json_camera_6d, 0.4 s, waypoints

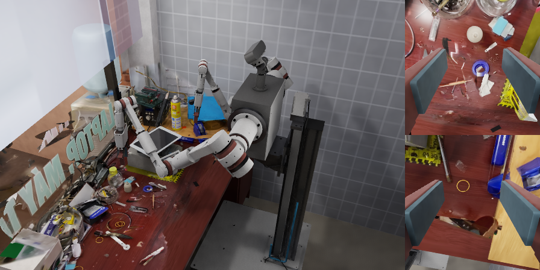R -36 -96 2181, -11 80 59, 13 -58 80, 53. L -390 120 1863, -4 79 61, 9 -61 79, 53. Base. Camera 1375, 0 -83 -56
{"right": {"position": [-0.036, -0.096, 2.181], "rotation": [-0.985, -0.167, 0.033, 0.126, -0.582, 0.803], "gripper": 0.053}, "left": {"position": [-0.390, 0.120, 1.863], "rotation": [-0.995, -0.091, 0.047, 0.092, -0.609, 0.787], "gripper": 0.053}, "base": [0.000, 0.000, 0.000]}

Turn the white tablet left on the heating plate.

{"right": {"position": [-0.072, -0.069, 2.131], "rotation": [-0.999, -0.044, -0.029, 0.002, -0.578, 0.816], "gripper": 0.044}, "left": {"position": [-0.409, 0.067, 1.935], "rotation": [-0.998, -0.036, -0.051, -0.017, -0.631, 0.776], "gripper": 0.044}, "base": [0.000, 0.000, 0.000]}
